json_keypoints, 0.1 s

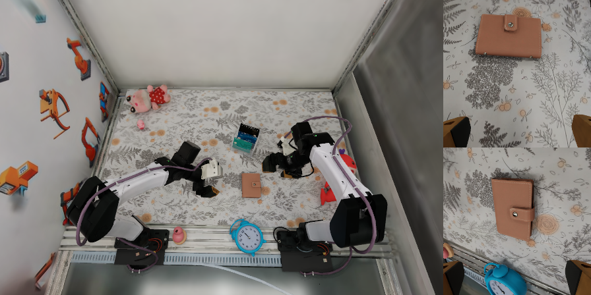R 226 -193 135, -3 48 -88, -2 -88 -48, 79. L 202 27 92, -1 -73 -69, -100 -5 7, 76. Camera -118 -12 946, 48 2 -87, 2 -100 -1
{"right": {"points": [229.3, -250.6, 240.3, 226.6, -149.6, 158.6, 224.7, -237.0, 111.2]}, "left": {"points": [203.9, 114.1, 174.8, 154.4, 24.7, 95.8, 250.0, 29.3, 88.8]}}

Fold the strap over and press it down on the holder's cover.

{"right": {"points": [226.4, -257.2, 255.2, 225.2, -155.9, 173.6, 225.2, -244.0, 125.8]}, "left": {"points": [207.0, 114.6, 197.4, 158.4, 20.2, 123.5, 255.3, 21.1, 122.1]}}
